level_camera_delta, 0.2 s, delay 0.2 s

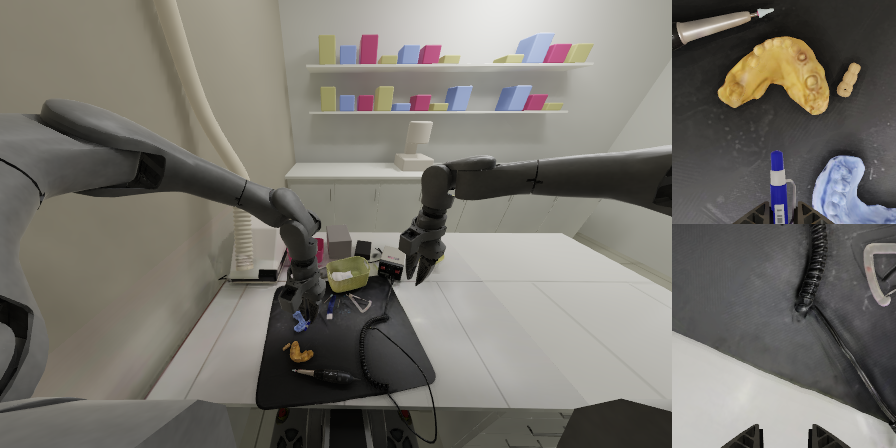R 256 467 442, 0 100 0, -53 0 85, 23. L -86 566 372, -1 100 -1, -92 0 38, 10. Base. Camera 646, 0 50 86, 100 0 0

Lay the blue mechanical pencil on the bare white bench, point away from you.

R500500500500500500499 L485499507501497500490 B500500500
